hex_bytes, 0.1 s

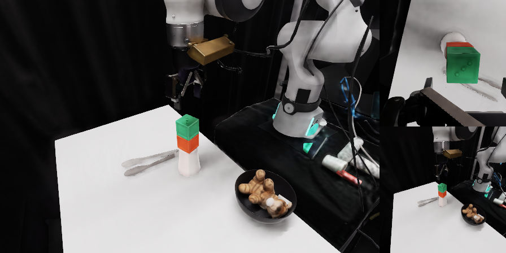R -12 275 518, 0 100 1, -64 0 -77, 83. Camera 556, -2 57 82, 100 3 0

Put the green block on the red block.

done
